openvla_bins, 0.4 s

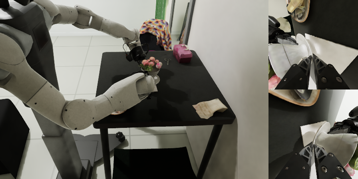R 94 -23 1070, 23 -1 97, -12 -99 2, 4. L 75 -110 1171, 37 92 -12, -8 16 98, 4. Camera 721, 1 -77 -63

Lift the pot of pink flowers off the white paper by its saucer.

136 154 98 127 128 130 0 136 154 98 128 128 128 0
